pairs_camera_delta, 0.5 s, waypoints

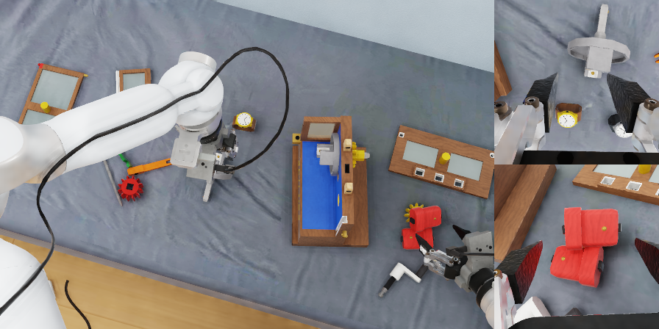R 356 127 1383, -34 -50 79, 94 -17 29, 81. L -54 -14 1372, 12 31 94, -98 -15 17, 43. Camera 1417, 0 -32 -95

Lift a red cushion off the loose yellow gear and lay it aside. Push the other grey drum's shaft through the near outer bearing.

R: position x=+6 y=+1 z=+0 rotation rx=+0.0 ry=+0.4 rz=+0.3 grip=+1 | L: position x=-12 y=+0 z=+3 rotation rx=+0.0 ry=-3.0 rz=+5.7 grip=-1
